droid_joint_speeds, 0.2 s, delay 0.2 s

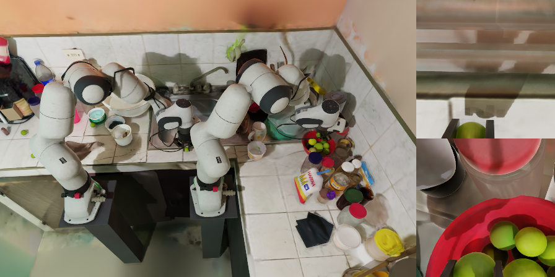R joints -73 23 4 -123 32 165 -26, 236 -924 127, 28 -30 -91, -93 -31 -18, 33. L joints -42 30 -20 -123 17 149 -75, 252 -192 28, -1 1 -100, 1 -100 -1, 25. Camera -599 -267 1189, 62 -3 -78, -5 -100 0

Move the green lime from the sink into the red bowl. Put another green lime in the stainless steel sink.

[-0.02, 0.04, 0.03, 0.01, 0.03, 0.04, -0.03, 1.00, -0.01, 0.00, 0.01, 0.00, 0.00, 0.01, 0.00, 1.00]
